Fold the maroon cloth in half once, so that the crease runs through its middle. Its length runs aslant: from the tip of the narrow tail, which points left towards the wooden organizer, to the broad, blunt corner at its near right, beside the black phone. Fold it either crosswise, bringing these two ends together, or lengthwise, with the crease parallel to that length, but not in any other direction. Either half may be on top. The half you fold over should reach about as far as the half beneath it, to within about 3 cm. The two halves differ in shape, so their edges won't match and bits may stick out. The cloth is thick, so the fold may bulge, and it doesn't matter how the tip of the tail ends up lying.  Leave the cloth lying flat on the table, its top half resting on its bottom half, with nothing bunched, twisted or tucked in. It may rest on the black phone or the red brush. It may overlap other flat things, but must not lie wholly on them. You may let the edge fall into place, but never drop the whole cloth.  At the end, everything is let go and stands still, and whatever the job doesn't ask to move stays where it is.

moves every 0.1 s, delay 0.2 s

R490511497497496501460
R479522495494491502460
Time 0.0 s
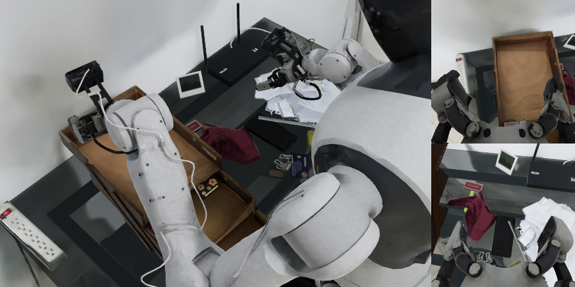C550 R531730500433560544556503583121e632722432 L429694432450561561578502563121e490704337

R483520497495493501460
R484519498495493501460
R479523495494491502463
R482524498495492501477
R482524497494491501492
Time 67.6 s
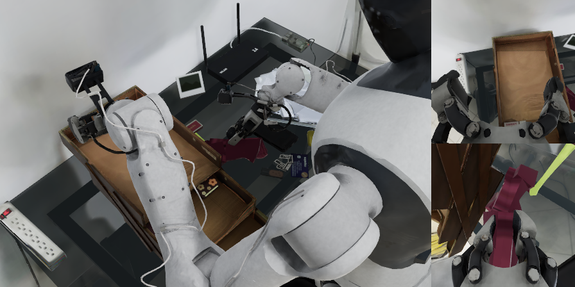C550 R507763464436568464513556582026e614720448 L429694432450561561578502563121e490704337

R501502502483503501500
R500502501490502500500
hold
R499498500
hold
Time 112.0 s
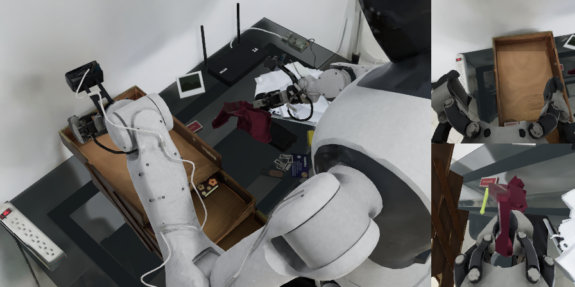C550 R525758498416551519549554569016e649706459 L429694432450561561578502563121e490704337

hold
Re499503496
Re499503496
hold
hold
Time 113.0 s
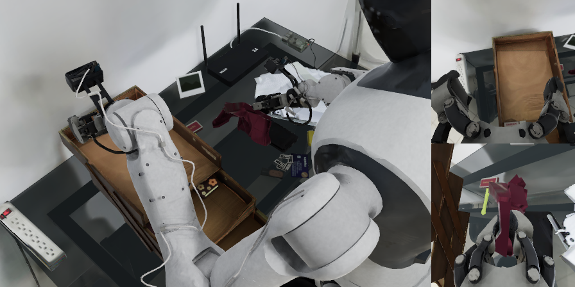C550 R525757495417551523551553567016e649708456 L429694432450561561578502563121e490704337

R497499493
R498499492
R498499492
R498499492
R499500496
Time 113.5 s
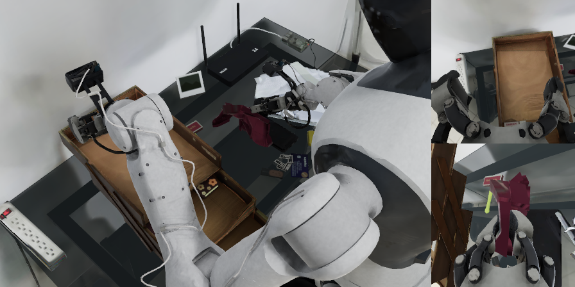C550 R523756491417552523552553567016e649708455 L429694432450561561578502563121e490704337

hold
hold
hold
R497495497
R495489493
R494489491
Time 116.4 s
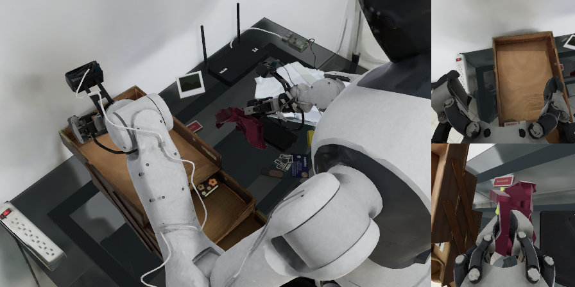C550 R518751485417551523551553567016e646710454 L429694432450561561578502563121e490704337

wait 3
R506502506
R512504513
R518507519
R519508521
R519508521
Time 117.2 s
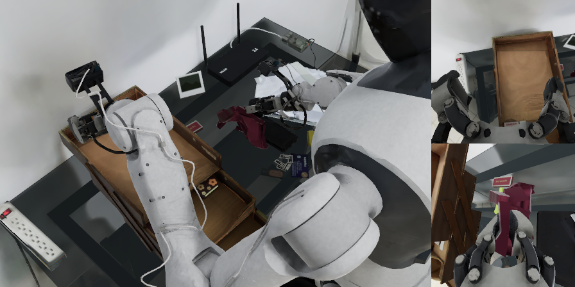C550 R520752488417551522550554568016e648709454 L429694432450561561578502563121e490704337

R518508519
R512506513
R510505511
R509504510
R510505511
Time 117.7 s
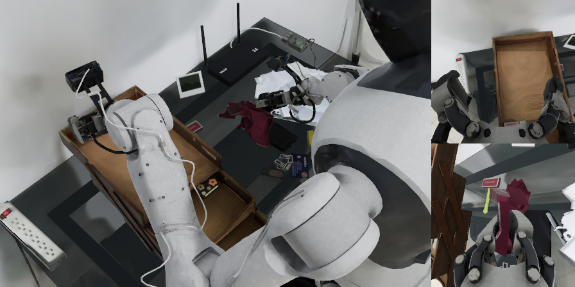C550 R527754495417551522551554568016e652706456 L429694432450561561578502563121e490704337

R508504509
R506503506
R505502505
R506503506
R507503507
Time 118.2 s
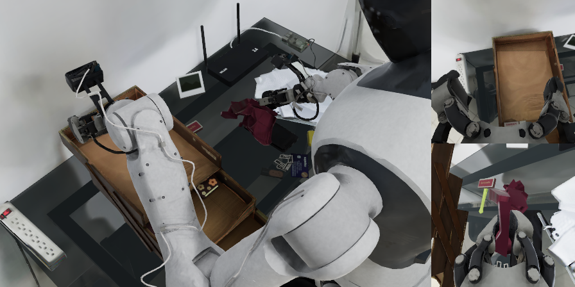C550 R530756499417551522551554568016e653705456 L429694432450561561578502563121e490704337

R507503507
R505502505
R503502504
R502501502
R502501502
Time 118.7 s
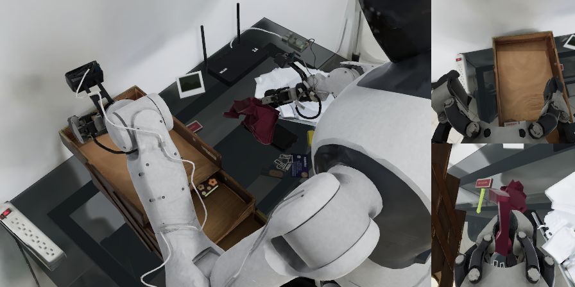C550 R532756501417551522551553568016e654704457 L429694432450561561578502563121e490704337

hold
hold
hold
hold
hold
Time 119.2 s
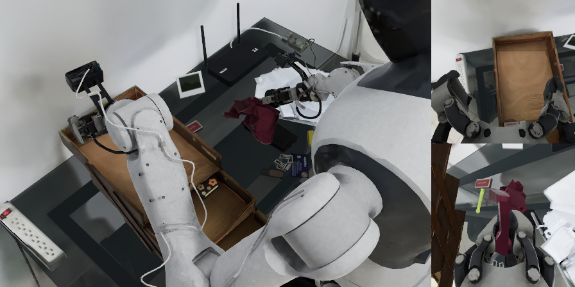C550 R532757501417551522551553567016e654704457 L429694432450561561578502563121e490704337

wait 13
R504502504
R509504509500500499500
R511506512
R509505510
R508505507
R505503504
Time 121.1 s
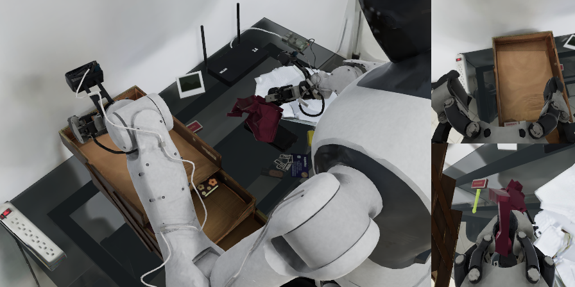C550 R536758505417551523551553567016e655703457 L429694432450561561578502563121e490704337

R504503504
R504503504
R505504505
R504504505
R504504505
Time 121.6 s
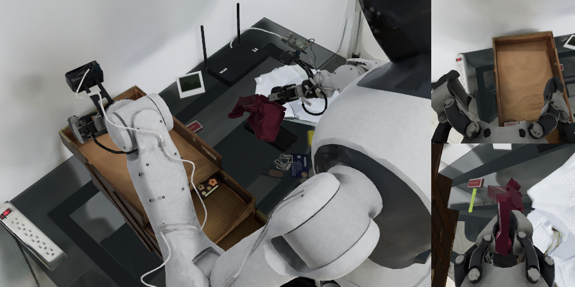C550 R538760507417552522551553567016e656702458 L429694432450561561578502563121e490704337

R502502503
hold
hold
hold
hold
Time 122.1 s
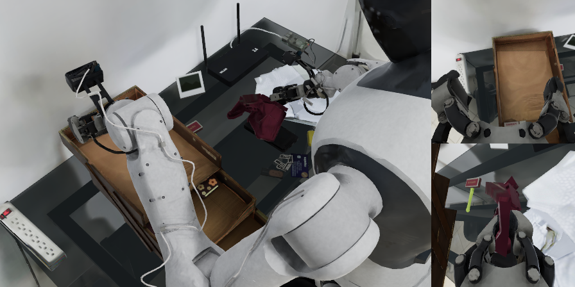C550 R539761508417552522551553567016e656702458 L429694432450561561578502563121e490704337

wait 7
R497504497505501495500
R495508495510502491500
R489507488511500491500
R487508486511500489500
R486505484510500490500
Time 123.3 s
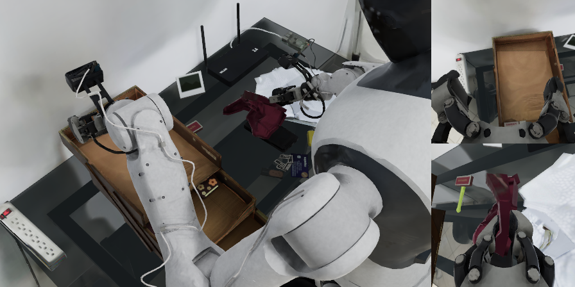C550 R538764508425558531559538571016e654703458 L429694432450561561578502563121e490704337

R486503484507499492500
R488503487506499494500
R492500492503499497500
R493500492502499497500
R494500494503500496500
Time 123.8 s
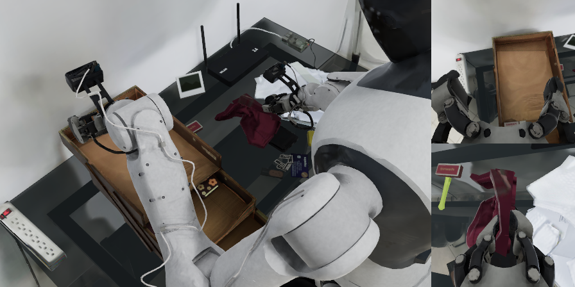C550 R534767503433563539563520575016e649706459 L429694432450561561578502563121e490704337

R493501491503500497500
R493501492503500497500
R493501491503499497500
R494500492502499497500
R496500495
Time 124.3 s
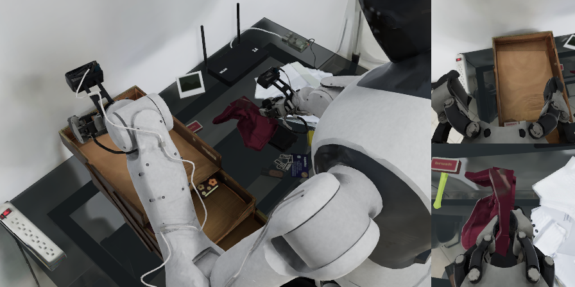C550 R532767501438565544565511575016e646707459 L429694432450561561578502563121e490704337

R497499497
R499499498
hold
hold
hold
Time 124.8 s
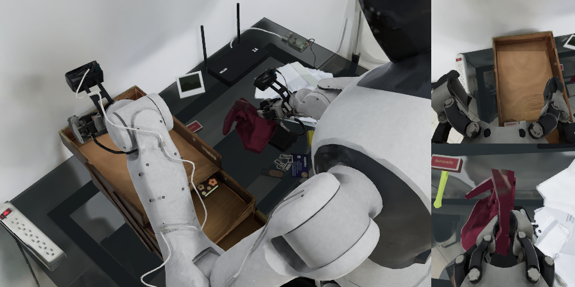C550 R531767500439566544565509576016e644708460 L429694432450561561578502563121e490704337

hold
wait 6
R498502498497500503500 L512500510500501500460
R496503495493500505500 L523499519499502499460
R497504496492500505500 L530498525499504499460
R499502500495500503500 L518497516500502500460e490492500
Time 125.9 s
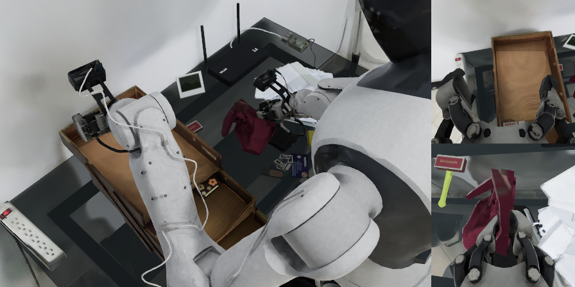C550 R530768498437566541564513576016e645708459 L432694434450561561578502562099e490704337

R499502500496501502500 L519499516500502500460e488491498
R497502498494500503500 L523499518498503501460
R496503497493500504500 L530500524499504500460
R499502501496501503500 L519499516500502500466
R499501501 L520500515499502499482e491491504
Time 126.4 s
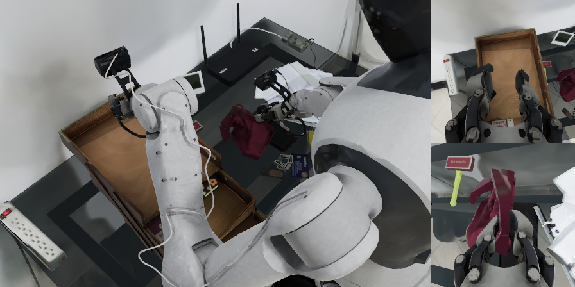C550 R528769495432566532562527574016e645709458 L445694445454563563581502558018e487702342

R499501500498501502500 L525501518499503499500e489489506
R498501499498500502500 L529502522498504500500
L519502514
L520503514499502500500
R499500502 L524505517499503499500e493491508
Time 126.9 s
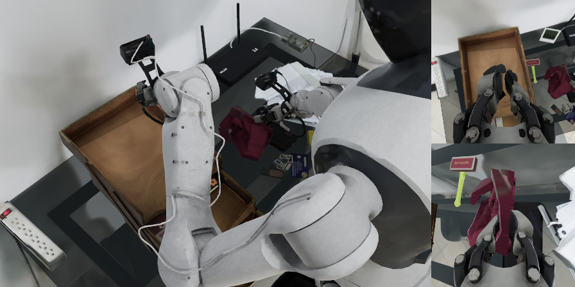C550 R527770494431565531561531573016e645710457 L457695453458565563584502554000e486699347

R499500502 L532507522499504499500e491489511
R499499502 L516503513
L519505513499503500500
L524508516499503499500
L531510520498504499500e497492514
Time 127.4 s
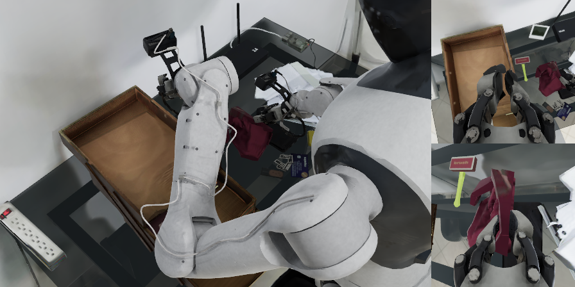C550 R527770495431565531561531573016e645710457 L467698460460566564586502551000e484697351

L519507512e491488507
L516507511499503501500
L521513514499503499500
L529516518498504498500
L518511511e500496508
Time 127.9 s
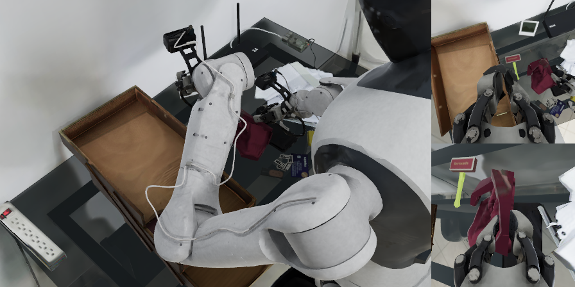C550 R527770495431565531561531573016e645710457 L480703468466568565589501546000e484695357

L517513510499502500500e499496506
L519517512499503500500
L526523514498505499500
L517516509499503499500
L515519507499502499500
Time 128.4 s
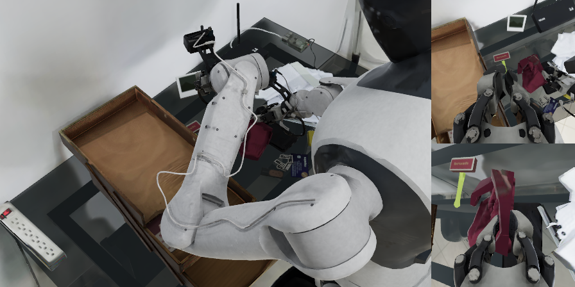C550 R527770495431565531561531573016e645710457 L490710474470569565591501541000e487695361

L518525510498503499500
L522531511497504499500
L514520507498502499500
L512522505
L513528507
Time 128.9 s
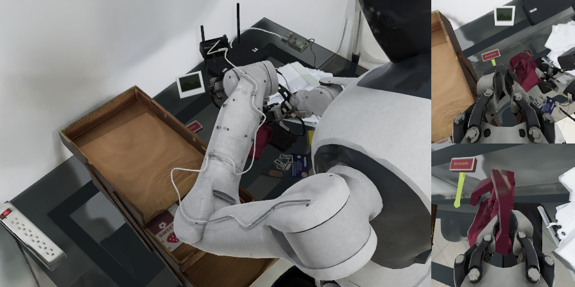C550 R527770495431565531561531573016e645710457 L499720479474571565593501537000e493698364

L516536507
L510523504
L508523503
L508529506
L512539505
